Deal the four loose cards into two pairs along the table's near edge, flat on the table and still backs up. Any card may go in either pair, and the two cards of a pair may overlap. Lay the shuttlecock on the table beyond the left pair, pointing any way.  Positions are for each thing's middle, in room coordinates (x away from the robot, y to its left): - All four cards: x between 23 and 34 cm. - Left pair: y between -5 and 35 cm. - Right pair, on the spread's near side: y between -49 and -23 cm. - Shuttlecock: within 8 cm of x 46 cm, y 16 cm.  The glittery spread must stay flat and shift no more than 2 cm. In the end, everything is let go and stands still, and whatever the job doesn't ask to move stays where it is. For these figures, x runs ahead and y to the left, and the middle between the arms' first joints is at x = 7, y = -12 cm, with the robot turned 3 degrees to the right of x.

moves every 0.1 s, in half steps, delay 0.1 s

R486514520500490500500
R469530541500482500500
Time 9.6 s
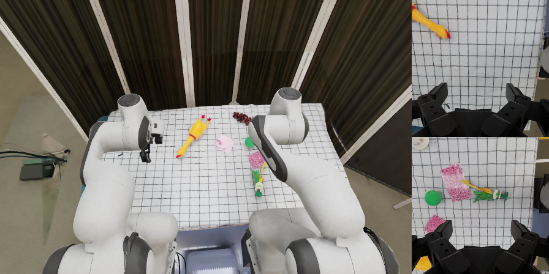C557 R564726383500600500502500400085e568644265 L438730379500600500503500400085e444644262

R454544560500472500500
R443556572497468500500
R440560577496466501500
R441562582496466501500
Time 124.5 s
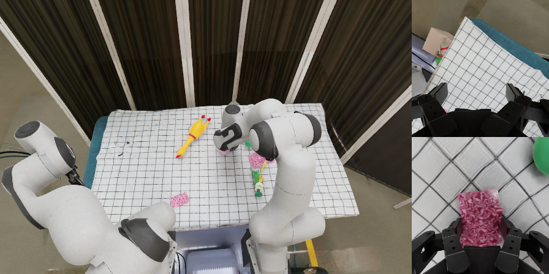C557 R528800428500600501575501434055e558654353 L373725348500600500443501582085e455644262

R502474490
R501476489
R501478489
R501478489
R501478489
R501478489
R501478489
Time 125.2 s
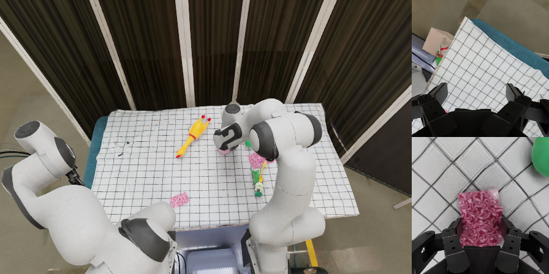C557 R528799428500600501575501434055e558654352 L373725348500600500443501582085e455644262

R502478490
R502484493
R503490495
R505498493
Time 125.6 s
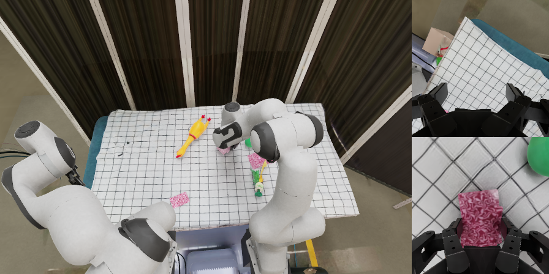C557 R528796428501600500575500433055e558653351 L373725348500600500443501582085e455644262

R505502493
R505502493
R505502493
R502502493
R502502493
R502502496
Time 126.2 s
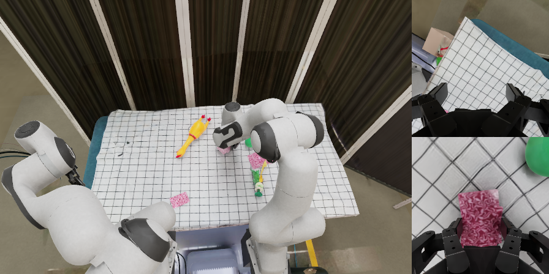C557 R528796428501600500574500433055e558652351 L373725348500600500443501582085e455644262

hold
hold
hold
R504476486499496501490
R506450473497494500490
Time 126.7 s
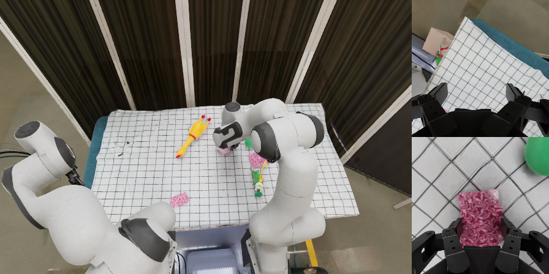C557 R528796427500600500575499433055e559652350 L373725348500600500443501582085e455644262

R510444445494492500490
R514448423495492497490
R517460407495492497490
R519476398493492495490
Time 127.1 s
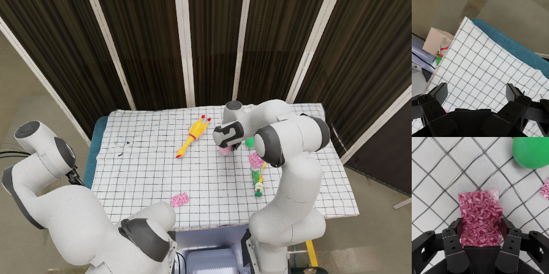C557 R529790421500600497577498436055e560648344 L373725348500600500443501582085e455644262

R520486394492492497490
R522490395493492498490
R522492398495492497490
R522492398495492497490
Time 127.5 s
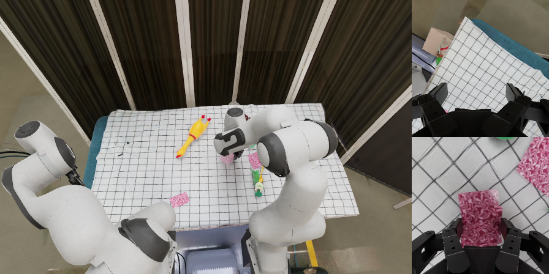C557 R531788408502600492579494439055e560643336 L373725348500600500443501582085e455644262

R520490402496492498490
R520490402496492498490
R520490402497492497490
R520490405497492497490
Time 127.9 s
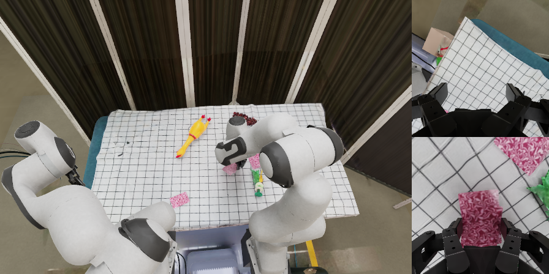C557 R533789393503599488581490442055e560640328 L373725348500600500443501582085e455644262

R518490403497492497490
R517490405497492497490
R514490404497490497490
R512496411497490497490
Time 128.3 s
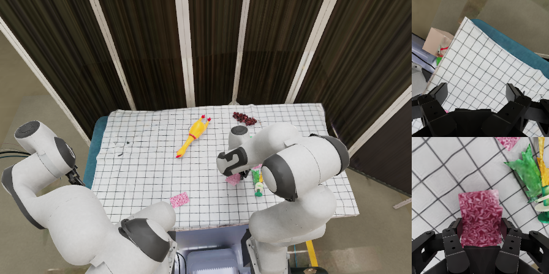C557 R537789377505598484583486446054e559637318 L373725348500600500443501582085e455644262

R509502423500492497490
R505504437500494497490
R501502462
R497510479503496500490
